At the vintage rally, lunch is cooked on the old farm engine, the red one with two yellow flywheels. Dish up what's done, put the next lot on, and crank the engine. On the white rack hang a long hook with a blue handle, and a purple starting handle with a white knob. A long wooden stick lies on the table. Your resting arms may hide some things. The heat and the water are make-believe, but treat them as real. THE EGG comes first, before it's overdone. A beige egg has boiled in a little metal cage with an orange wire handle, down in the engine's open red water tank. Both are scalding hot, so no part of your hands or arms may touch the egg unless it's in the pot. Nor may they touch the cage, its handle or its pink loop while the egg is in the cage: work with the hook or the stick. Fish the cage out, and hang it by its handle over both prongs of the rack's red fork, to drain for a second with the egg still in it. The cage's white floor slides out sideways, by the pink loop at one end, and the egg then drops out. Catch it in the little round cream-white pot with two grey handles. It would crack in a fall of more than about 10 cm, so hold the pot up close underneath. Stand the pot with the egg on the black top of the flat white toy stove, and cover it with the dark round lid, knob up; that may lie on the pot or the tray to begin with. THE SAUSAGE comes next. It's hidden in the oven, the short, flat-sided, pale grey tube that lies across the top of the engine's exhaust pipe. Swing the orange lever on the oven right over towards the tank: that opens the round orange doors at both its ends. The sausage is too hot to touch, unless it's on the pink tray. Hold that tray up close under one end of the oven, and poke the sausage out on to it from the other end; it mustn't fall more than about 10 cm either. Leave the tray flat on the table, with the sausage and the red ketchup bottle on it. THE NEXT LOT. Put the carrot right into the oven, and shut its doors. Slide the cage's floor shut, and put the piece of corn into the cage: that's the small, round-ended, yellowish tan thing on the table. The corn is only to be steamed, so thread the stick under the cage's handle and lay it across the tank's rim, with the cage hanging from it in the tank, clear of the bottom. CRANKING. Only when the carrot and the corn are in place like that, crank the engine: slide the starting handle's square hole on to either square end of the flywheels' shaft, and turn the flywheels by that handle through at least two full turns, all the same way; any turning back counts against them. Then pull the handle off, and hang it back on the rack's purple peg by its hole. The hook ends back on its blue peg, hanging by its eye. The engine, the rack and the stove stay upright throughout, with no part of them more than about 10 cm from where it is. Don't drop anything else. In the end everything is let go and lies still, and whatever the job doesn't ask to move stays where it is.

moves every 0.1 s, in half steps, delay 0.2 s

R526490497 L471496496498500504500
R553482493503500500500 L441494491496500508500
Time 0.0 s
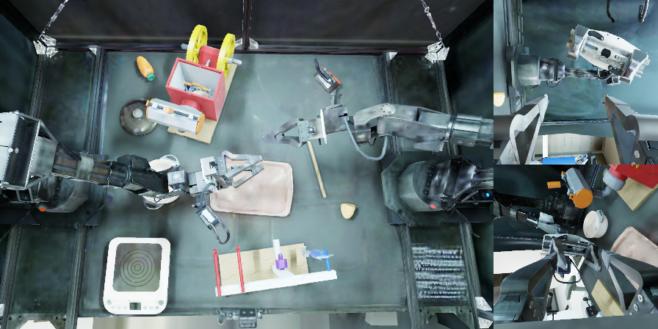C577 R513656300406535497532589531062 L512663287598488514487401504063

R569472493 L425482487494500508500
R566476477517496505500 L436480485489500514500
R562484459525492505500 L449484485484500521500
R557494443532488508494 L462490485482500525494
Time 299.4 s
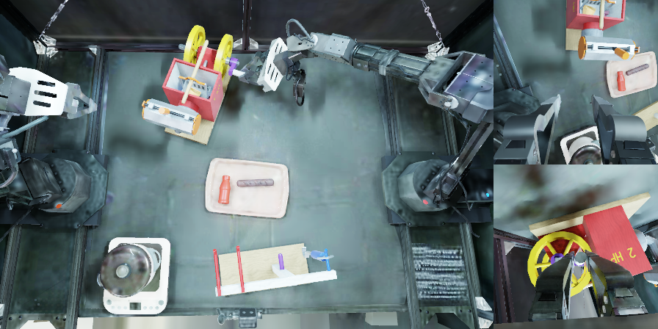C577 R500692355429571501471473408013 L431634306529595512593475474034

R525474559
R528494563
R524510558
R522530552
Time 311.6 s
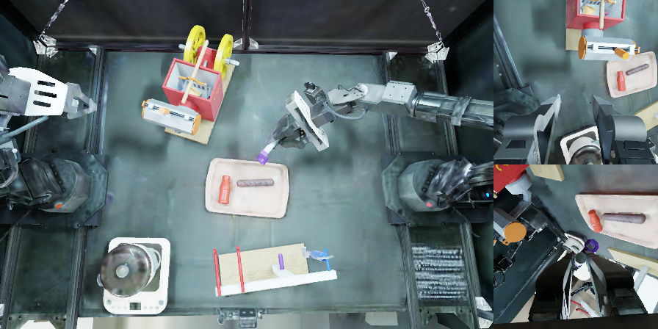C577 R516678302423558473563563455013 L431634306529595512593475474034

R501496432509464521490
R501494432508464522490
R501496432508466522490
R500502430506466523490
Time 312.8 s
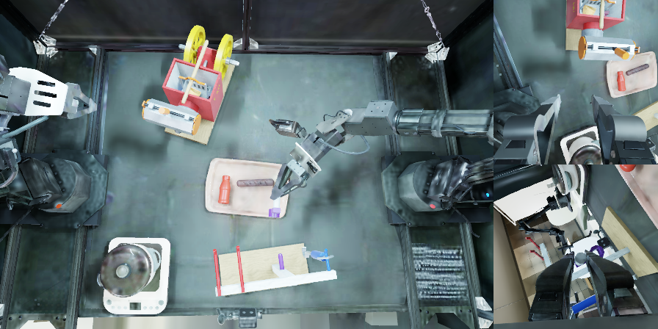C577 R517672270431530434539592501013 L431634306529595512593475474034

R498498447497482513490
R499500457498486510490
R498500468498490507490
R497502471499494506490
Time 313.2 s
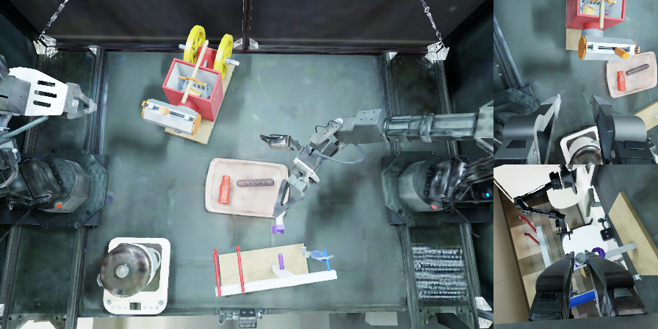C577 R518671261437523426529596505013 L431634306529595512593475474034

R497502474498494504490
R499504477
R499506480
R499508480
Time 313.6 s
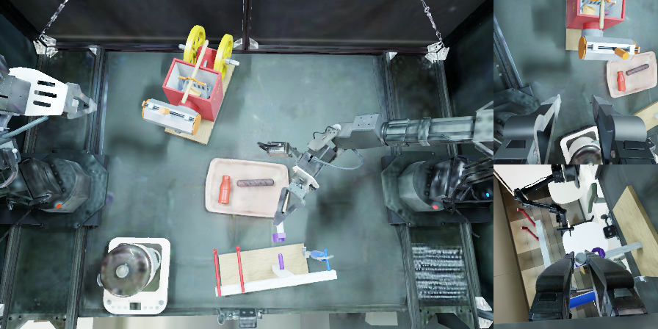C577 R518670257439521424526596505013 L431634306529595512593475474034

R501508479
R500508482
R502508483
R503508487
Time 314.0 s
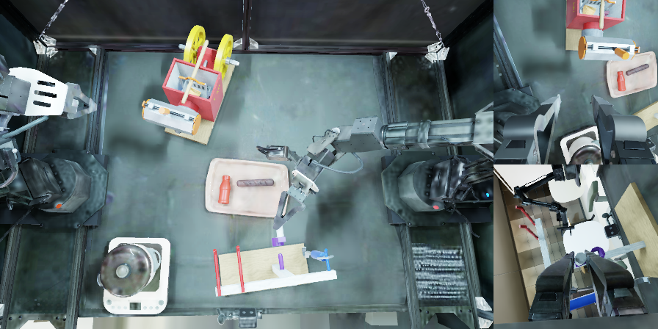C577 R517670255439520423526596505013 L431634306529595512593475474034

R502506490
R501504492
R502504493
R502506493
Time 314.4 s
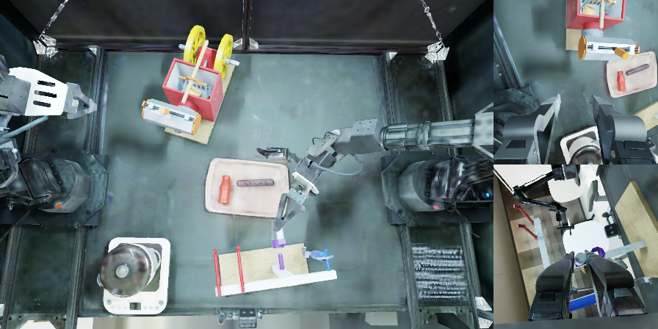C577 R517670254439520423526596505013 L431634306529595512593475474034

R502506493
R502504496
R502506496
R502504499
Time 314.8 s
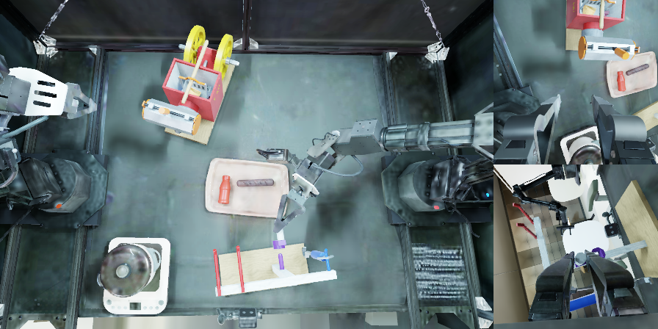C577 R518671253439520423525597505012 L431634306529595512593475474034

R500502500
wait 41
R497500497
R497500490
R497500487
R500500484
